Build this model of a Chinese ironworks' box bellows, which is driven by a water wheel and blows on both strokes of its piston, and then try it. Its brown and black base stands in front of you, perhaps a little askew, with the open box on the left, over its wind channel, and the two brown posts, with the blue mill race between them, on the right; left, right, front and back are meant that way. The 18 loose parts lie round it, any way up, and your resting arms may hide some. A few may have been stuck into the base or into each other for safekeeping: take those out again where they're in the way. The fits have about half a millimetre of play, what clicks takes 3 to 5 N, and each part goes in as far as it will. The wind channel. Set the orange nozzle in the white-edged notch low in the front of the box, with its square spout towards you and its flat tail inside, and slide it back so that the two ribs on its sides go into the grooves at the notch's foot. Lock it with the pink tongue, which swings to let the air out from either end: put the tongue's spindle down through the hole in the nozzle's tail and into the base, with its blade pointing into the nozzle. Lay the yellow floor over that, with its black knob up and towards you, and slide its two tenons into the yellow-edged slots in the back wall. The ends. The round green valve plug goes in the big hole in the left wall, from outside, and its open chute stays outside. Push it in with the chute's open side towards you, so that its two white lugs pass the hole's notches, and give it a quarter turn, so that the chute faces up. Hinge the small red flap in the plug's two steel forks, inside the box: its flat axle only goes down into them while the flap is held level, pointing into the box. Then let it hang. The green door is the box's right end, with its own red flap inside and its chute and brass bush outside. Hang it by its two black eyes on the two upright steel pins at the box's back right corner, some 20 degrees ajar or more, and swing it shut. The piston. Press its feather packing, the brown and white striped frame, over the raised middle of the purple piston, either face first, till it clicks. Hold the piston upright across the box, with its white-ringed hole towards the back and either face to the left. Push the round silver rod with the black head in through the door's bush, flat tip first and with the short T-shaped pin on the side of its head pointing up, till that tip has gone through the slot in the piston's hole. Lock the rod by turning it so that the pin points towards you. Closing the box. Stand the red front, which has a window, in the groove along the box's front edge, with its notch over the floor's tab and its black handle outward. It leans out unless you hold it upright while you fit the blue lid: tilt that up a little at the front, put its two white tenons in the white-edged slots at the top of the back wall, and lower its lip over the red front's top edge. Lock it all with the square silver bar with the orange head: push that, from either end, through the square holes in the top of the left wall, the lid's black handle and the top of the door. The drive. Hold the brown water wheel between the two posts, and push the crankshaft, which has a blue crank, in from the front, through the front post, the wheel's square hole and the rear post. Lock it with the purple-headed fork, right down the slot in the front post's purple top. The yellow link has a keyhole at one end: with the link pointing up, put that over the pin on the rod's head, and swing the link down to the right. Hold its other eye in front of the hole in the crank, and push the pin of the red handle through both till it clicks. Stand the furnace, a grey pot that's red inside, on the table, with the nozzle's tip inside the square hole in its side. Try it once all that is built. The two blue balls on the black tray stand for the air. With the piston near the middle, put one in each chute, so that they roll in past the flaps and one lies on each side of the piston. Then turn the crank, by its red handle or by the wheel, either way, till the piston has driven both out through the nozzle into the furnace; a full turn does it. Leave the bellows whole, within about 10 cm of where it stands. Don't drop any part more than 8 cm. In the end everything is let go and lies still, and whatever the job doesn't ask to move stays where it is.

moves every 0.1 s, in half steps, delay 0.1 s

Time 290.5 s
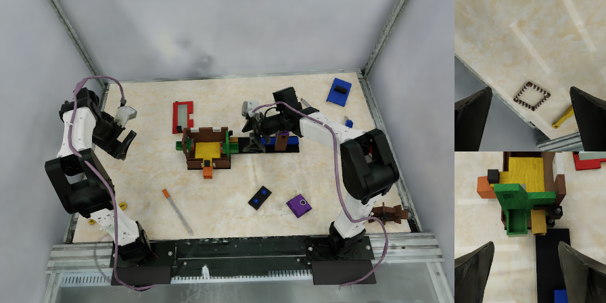C559 R503708383410544504504498600075 L391713376509597522575508434089

L407540387461584530500
L429552401464574522500
L445560415468566516500
L466564443477546511500
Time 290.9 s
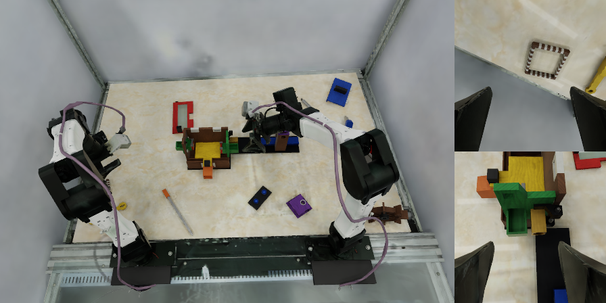C559 R503708383410544504504498600075 L379722360503600503545501411089

L476564469487530509500
L481548489493518508500
L484536494495510507500
L486524494494506505500
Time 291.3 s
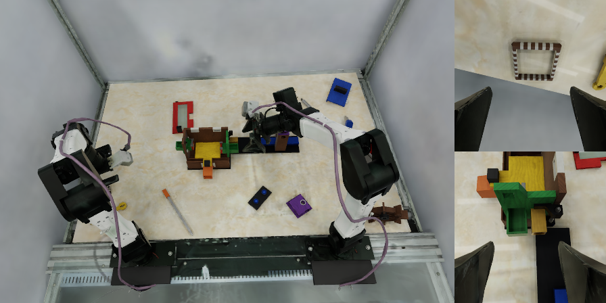C559 R503708383410544504504498600075 L378727359501600502536502407089

L490520489492502502500
L493520486489502501500
L496518482489500501500
L496520482488500499500
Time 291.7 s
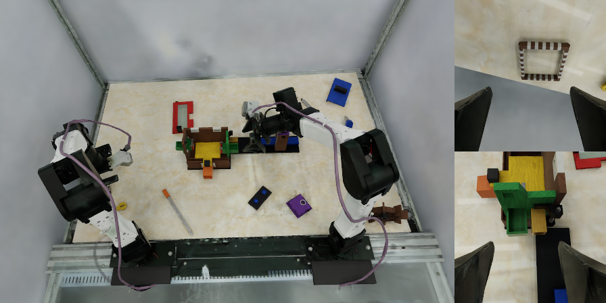C559 R503708383410544504504498600075 L377727360500600504535503406089

L497518479488500499500
L497516481488500499500
L499510485491500500500
L500504491
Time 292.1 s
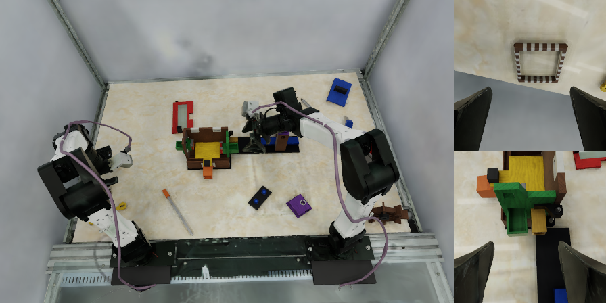C559 R503708383410544504504498600075 L376730359500600500535500406089

L500502496
L503500496
L503500496
L503500496
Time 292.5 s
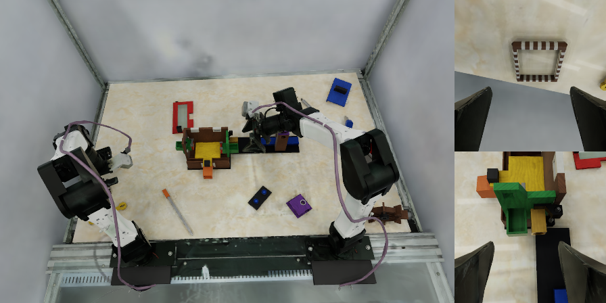C559 R503708383410544504504498600075 L376730358499600499535499406089

L503500496
L503500496
hold
hold
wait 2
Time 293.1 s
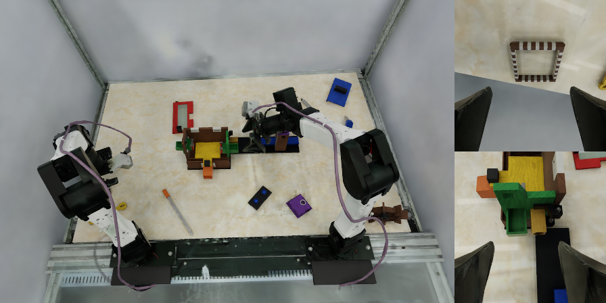C559 R503708383410544504504498600075 L376730358499600498535499406089

hold
L498516496500500500488
L496532493501500502488
L497530495501500502491
L491530504
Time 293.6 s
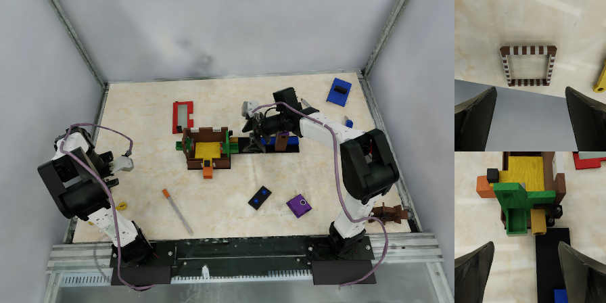C559 R503708383410544504504498600075 L378733354502600495535495407078

L485524514507500505500
L485526514508500507500
L486520513505500506500
L487516515505500506500
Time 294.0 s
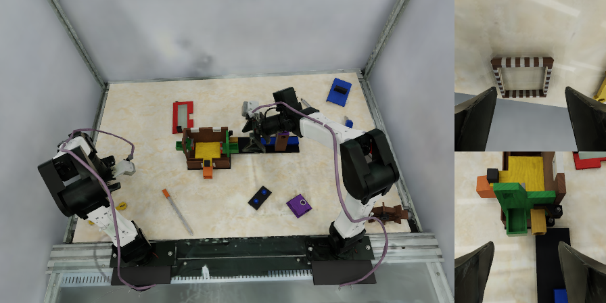C559 R503708383410544504504498600075 L377737354501600495535495407078

L486514518505500506500
L489516514505500506500
L491520513504500505500
L491516513504500505500
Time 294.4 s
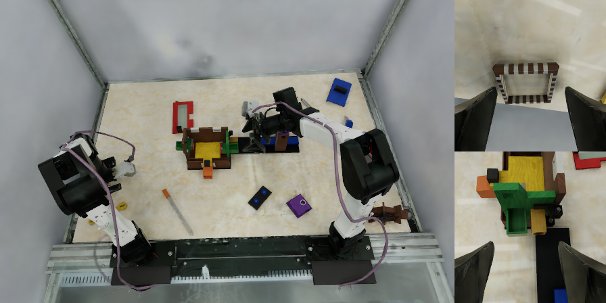C559 R503708383410544504504498600075 L377740354500600495535495407077

L489512514506500504500
L489512514506500504500
L490512516506500504500
L491512513506500504500
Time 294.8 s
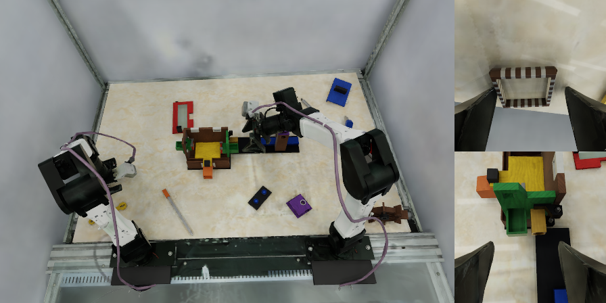C559 R503708383410544504504498600075 L377740354500600495535495407077

L491512513506500504500
L491512513506500504500
L491512513506500504500
L491512513506500504500
L491512513506500504500
L491512513506500504500
L491512513506500504500
L491512513506500504500
L491512513506500504500
L491512513506500504500
L491512513506500504500
L491512513506500504500
L491512513506500504500
L488514517506500504495
L485516519506500504495
L486516518504500505500
L487514515
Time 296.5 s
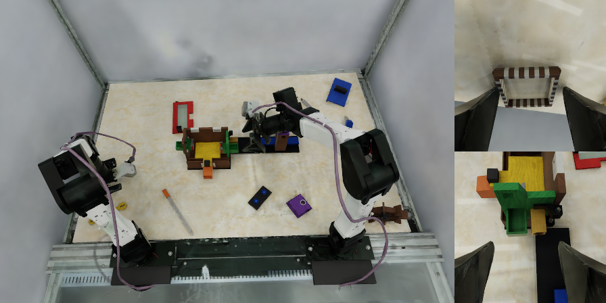C559 R503708383410544505504498600075 L376740355500600496535496406072

L489514514504500503494
L489514514504500503494
L488514512
L490514512
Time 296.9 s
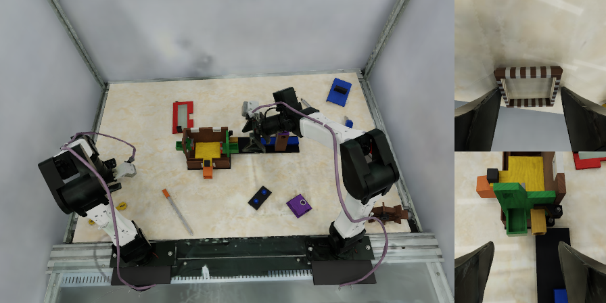C559 R503708383410544505504498600075 L376740355499600496535497406067

L490514512
L490514512
L490514512503498501492
L490514512503498501492
L491514513503498501494
L493514512
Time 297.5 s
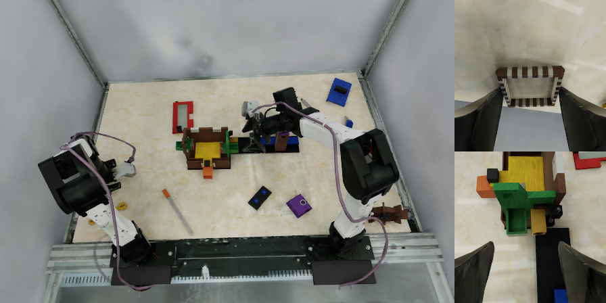C559 R503708383410544505504498600075 L376740355499600496535497406062

L493514512
L493514512
L493514512503498501460
L493514512
L493514512
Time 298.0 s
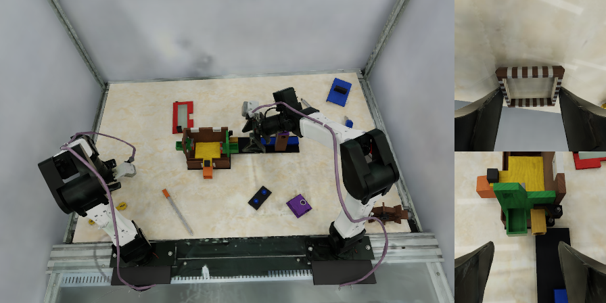C559 R503708383410544505504498600075 L376740355499600496535497406062

L492514511
L493514512
L492514511
L493514512
L493514512
L493514512
L492514511
L492514511
L492514511
L493514512
L493514512
L493514512
L493514512
L493514512
L493514512
L493494512
L492472511
L494454516505498502490
L495434522510498502490
L503426538518498500490
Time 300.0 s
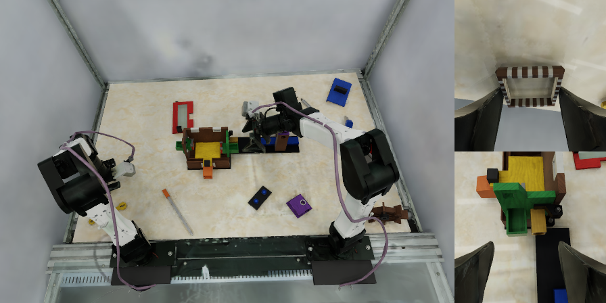C559 R503708383410544505504498600075 L375738356499600496535496406062

L511422550527496500490
L524422571540494496490
L535424585548492494490
L557416617565494486490
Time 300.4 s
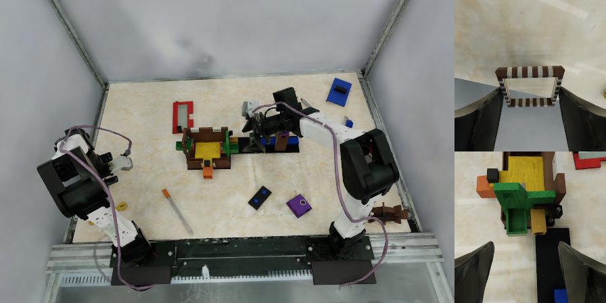C559 R503708383410544505504498600075 L376732360500600504537504407062

L573406645578494482490
L591392663591498476490
L602384664594502470490
L616378650592508461490
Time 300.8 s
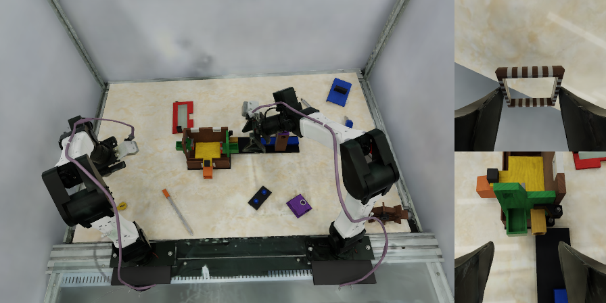C559 R503708383410544505504498600075 L387723377508593535539530413062

L627376636588514457490
R520490499500500500513 L637366620584522454490
R537482498500500500512 L644354608582528453490
R554474496500500500509 L651342586579536452490
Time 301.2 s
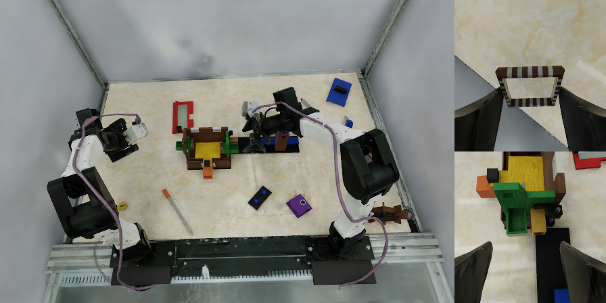C559 R504708384411545505505499600087 L403712391526574562542549423062

R561464492 L657334570576540451490
R563456487 L662332543570548452490
R561452484497494504500 L665330524567552454490
R550432484492494511500 L666332497563558456490
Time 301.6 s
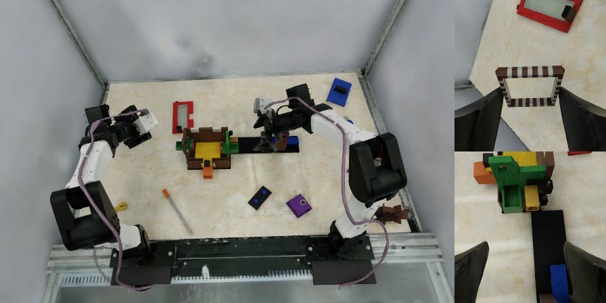C559 R515705385412546508508498600087 L423696399550548572541560431062

R540414481485496519500 L667334476560562459490
R515386472472498529500 L664338453556566464490
R496366464460502537500 L660342435555568466490
R475350454450500542500 L653352412549572469490
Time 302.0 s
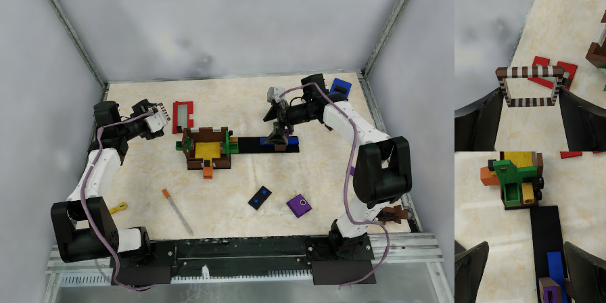C559 R520693385408539507510506599087 L445681395574523563534568435062

R466342448441498547500 L649364394547574473490
R461348443437494544500 L641374378545574478490
R458356441437490540500 L635384367542574482490
R454368442443486534500 L633398366539570485490
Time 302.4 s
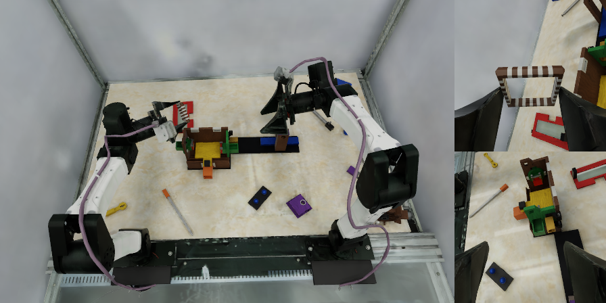C559 R515674380403523502510533594087 L466668382592506538521575437062

R447374441450482529500 L632410369537564489490
R432394442460482524500 L613432407527546491490
R423410447469484519500 L592448442519526493490
R418438460482488513500 L555456475515510495490
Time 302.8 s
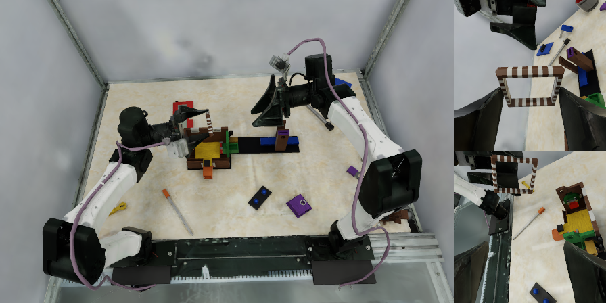C559 R506659372401510493499553585087 L484661366599500510506580441062

R421466474488494508500 L535456494513502494490
R448484494494500505500 L518452500514498493490
R470496508496504502500 L511448499516498492490
R488504517496506500500 L507446496517498494490
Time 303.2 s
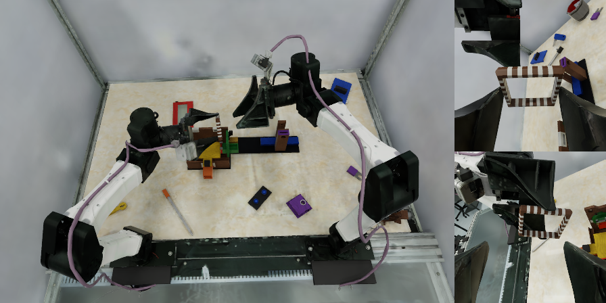C559 R496654366401506486492556582087 L488663366600501510505579439062

R492506515497506499500 L506446495517500494490
R494508516497506499500 L508446494517500494490
R494510516 L507450492514500493490
R495512513 L505456493513500494490
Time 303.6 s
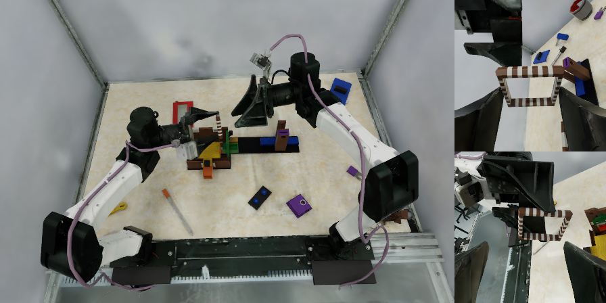C559 R496653367401505488493556582087 L489660366600500510506581442062

R496512511 L502468495511500495490
R497512508 L498476496509500496490
R498510505 L500482496505500497490
R500504500 L500490496
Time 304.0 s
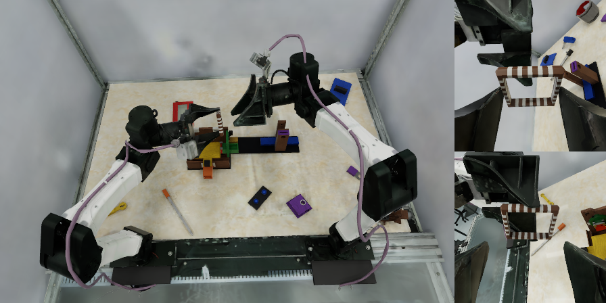C559 R495655369401506489494557582087 L489657366599497510508583445062

hold
hold
L499506503
L499506503
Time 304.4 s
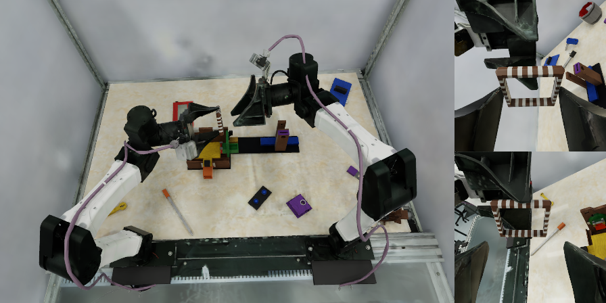C559 R495655369401506489495557582087 L489655365599497510508584446062

L501506502
L501506502
L499506503
L501506502
L501506502
L501506502
R488498495500500500500 L499506503
R475496490503502501500 L501506502
R478496491 L501506502
R471496492 L501506502
R474492497504506503500 L500506500
R475490499504506503500 L500504500
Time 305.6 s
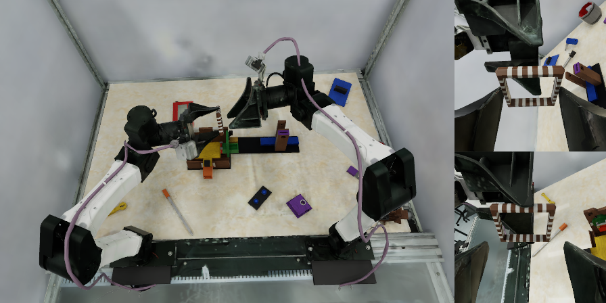C559 R492656367401506489495558582087 L489656365599497510508584446062

R479492499504504503500
R482490500505504502500
R480492501
R483492502
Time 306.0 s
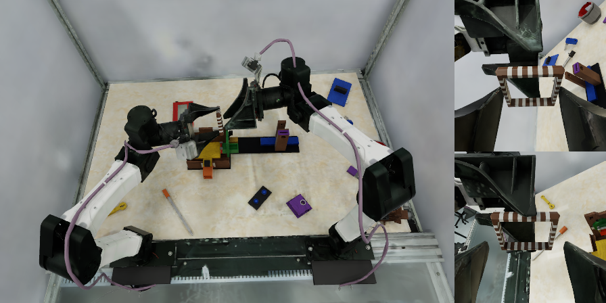C559 R490656367401506491496558582087 L489656365599497510508584446062

R483492502
R484492503
R485492505
R484492503
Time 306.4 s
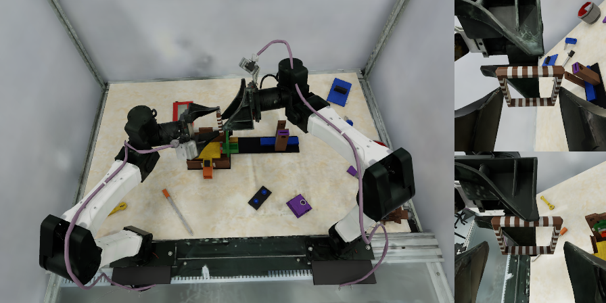C559 R488656366401506491496557582087 L489656366599497510508583445062

R487492506
R487494506
R490494507
R490494507
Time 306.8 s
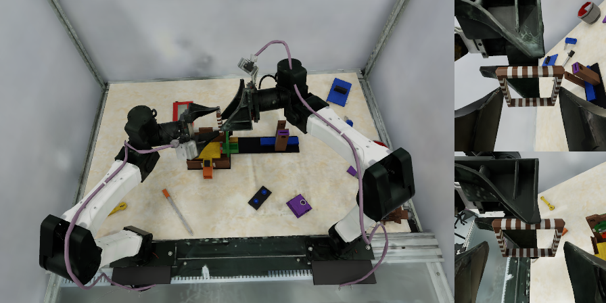C559 R487656366401506491496557582087 L489656366599497510508583445062

R490494507
R490494507
R492494506
R495490504
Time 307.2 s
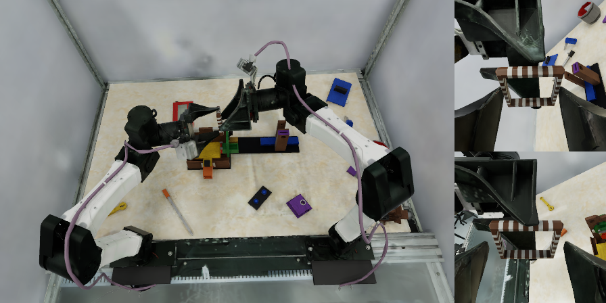C559 R486656366401507491497557582087 L489656366599497510508583445062

R499488503
R500488500
R500494500
hold
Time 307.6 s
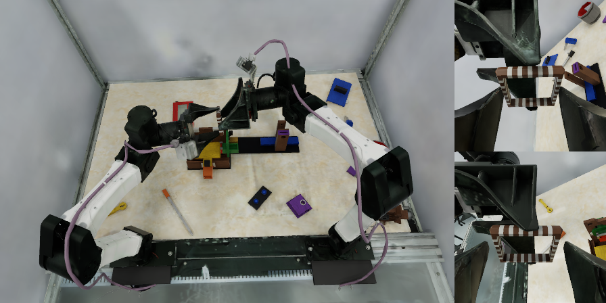C559 R486655367401506492496556583087 L489656366599497510508583445062

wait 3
R499502498498500501491
R498502496498500501491
R499504498500500500493
R499506498
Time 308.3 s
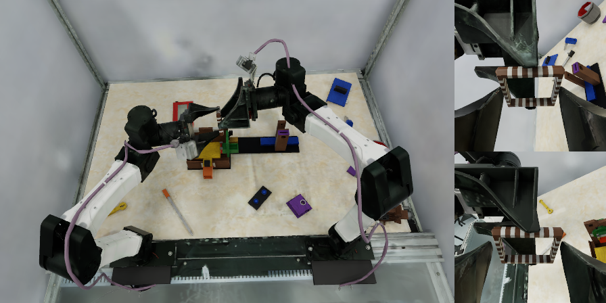C559 R486654367400505492496556583079 L489656366599497510508583445062

R501506497499500498494
R501506497497500499494
R501506497
R501506497
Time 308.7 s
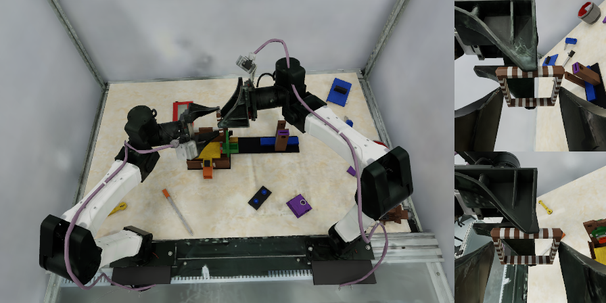C559 R486654367400505492497556583073 L489656365599497510508583445062

R501506497
R501506497
R501506497499498498492
R501506497499498498493
R502504495499498498495
R502504495
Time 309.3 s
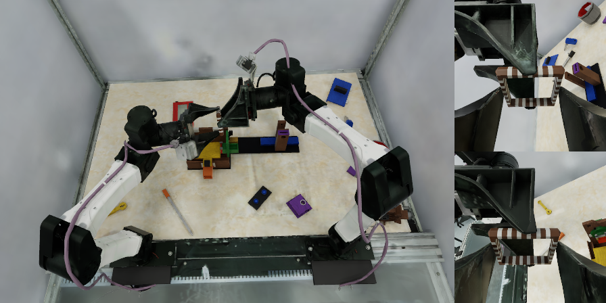C559 R486655367400505493497556583069 L489656365599497510508584446062

R502504495
R502504495
R502504495497498499460
R502504495497498499460
R502504495498498501460
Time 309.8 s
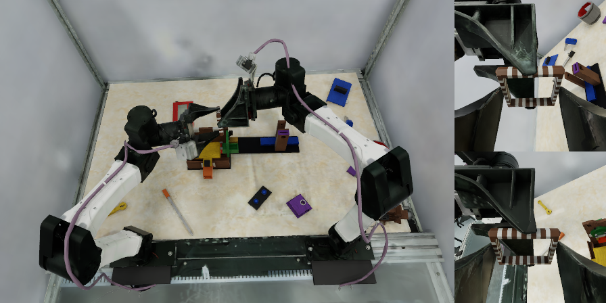C559 R486655367400505493497556583068 L489656365599497510508583445062

R502504495
R502504495
R502502495
R500500496
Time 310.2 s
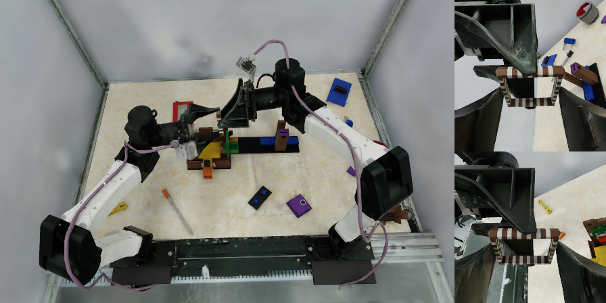C559 R486655367400505493497557582068 L489656365600498509507583445062

R500498496 L499496503
R500498496 L499496503
R500496496 L499496503
R500496496 L499494503
R501496497 L501494502
R501496497 L501494502
R501496497 L501494502
R501496497 L499494503
R501496497 L499494503
R501496497 L501494502
R501496497 L500494500
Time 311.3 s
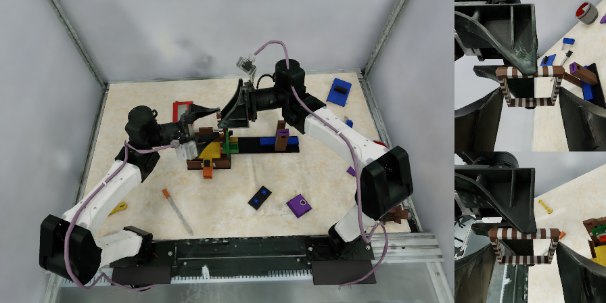C559 R486656367400505493497557582068 L489657365600498509507583444062

R500496496 L500494500504500498529
R500496496 L498494501504500498529
R501496497 L500496500502500499527
R500496509 L501506497
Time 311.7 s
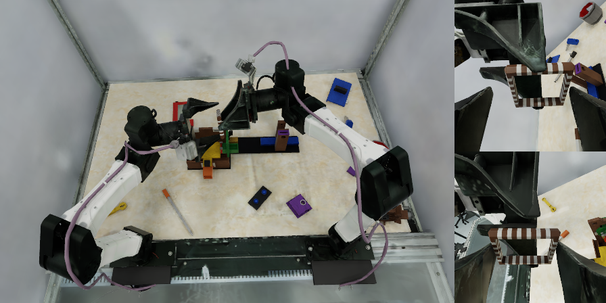C559 R486656365401505488493557582068 L489655365599496509509585448090

R500496513502508499490 L501510497495502503500
R500496513502508499490 L500510500495500503500
R500496513502508499490 L500510500495500503500
R500496513502508499490 L485512496495502503500
R500496513502506499490 L471512496
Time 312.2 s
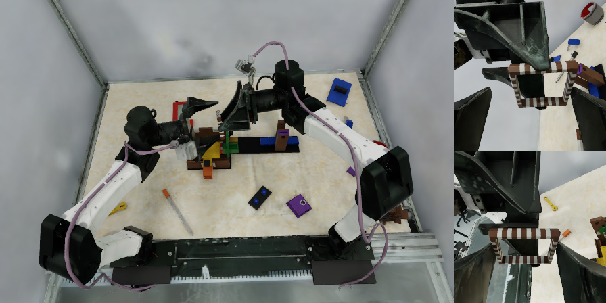C559 R486656365401505489494558581068 L489655366599496510508584447090

R499494512503506501490 L463510493
R500494509 L470508488
R498494505 L475508481
R500494504 L480510477496506502500
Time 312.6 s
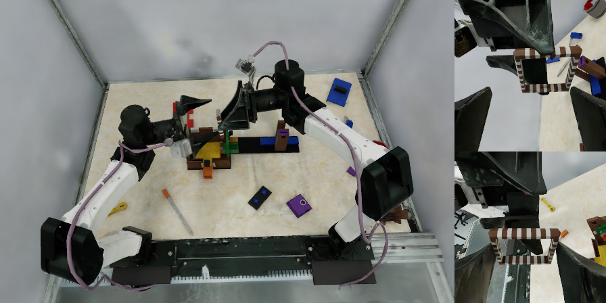C559 R486656366401506491496557582068 L484655367599496512510585448090

R499494503 L479514479495506503500
R499494503 L478514482494506501500
R498496501 L480518481494506501500
L480520481494506501500
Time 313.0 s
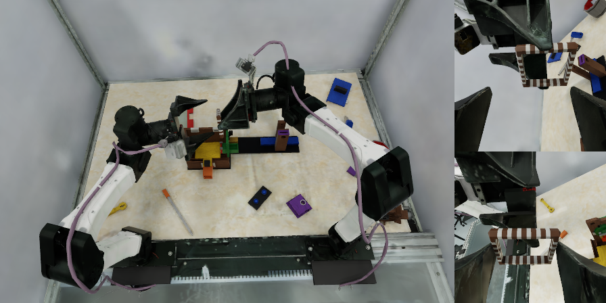C559 R486655366401505491496557582068 L481655367599496513510584447090

L486512480496506502500
L490506480500506500500
L496504482500506500500
L497508484498506501500
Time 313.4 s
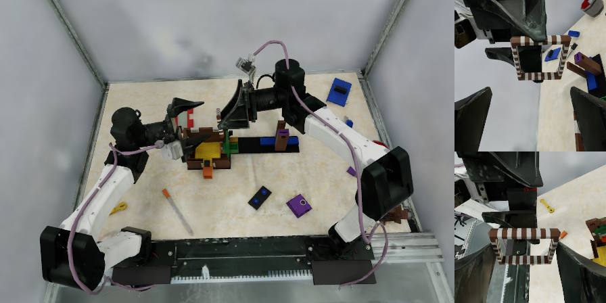C559 R486655366401505491496557582068 L480655366599497512509584446090

L496508487498506501500
L496508487
L497508488
L500506491
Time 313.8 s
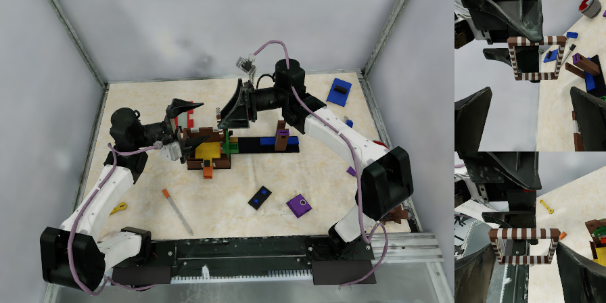C559 R486655366400505492496556583068 L479656365599497510508584446090

L500502496
hold
hold
hold
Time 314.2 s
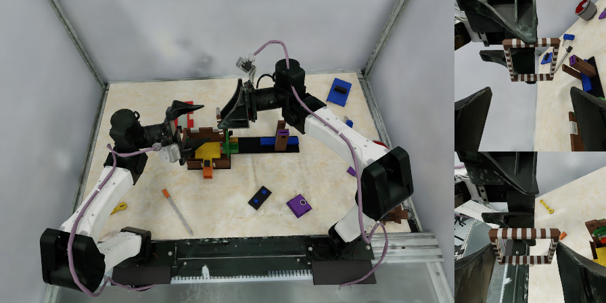C559 R486655366400505492496556583068 L479656364600497509507583445090

hold
R504512505486508494490 L493498521487488500500
R512522510473516486490 L484494541475480499500
R523542515453530476490 L468492567455464500500
R532558515436540469490 L455486589441452498500
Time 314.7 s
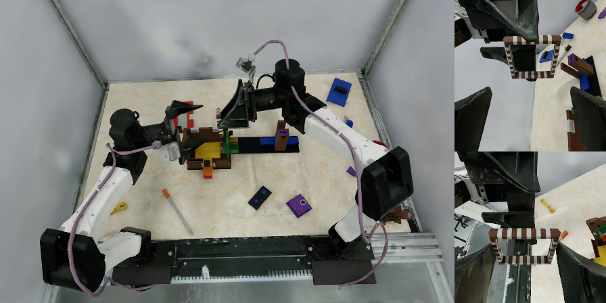C559 R486657367400508495500562578068 L478656367599498514510579440090

R545570516427550464490 L443490597432442498500
R554580511423554462490 L435504594425438497500
R561592506420558459490 L429518582420436497500
R565600501419558457490 L422524572420434497500
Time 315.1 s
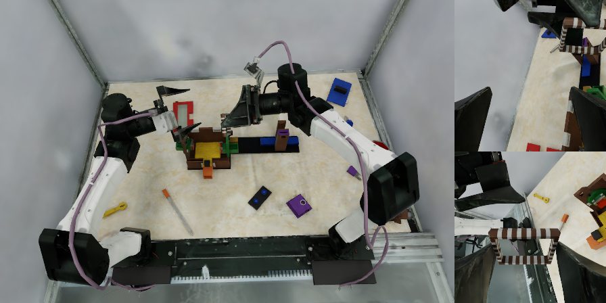C559 R492664370404524513527581552068 L469653380592504539529559425090

R573608493419560457490 L415530557420432497500
R580612485420560455490 L411532546421432498500
R588614475422562454490 L405536529423430498500
R595612467425562452490 L403538516424430499500
